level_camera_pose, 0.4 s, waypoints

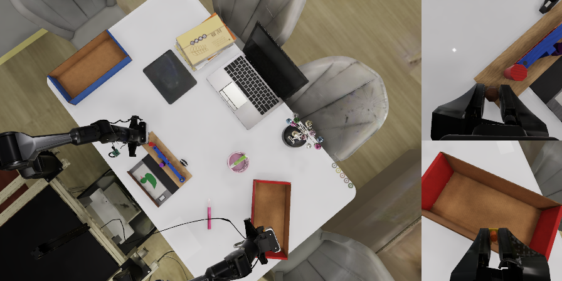R 192 951 -263, 49 85 19, 38 -1 -93, 9. L -273 1029 100, 41 91 -1, -5 2 -100, 18. Camera 1063, 0 100 9, 100 0 0
R548738184549585519538499407009 L432757275541591499495502400018

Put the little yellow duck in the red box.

R565738179556581517528501404000 L432757275542591499495502400003
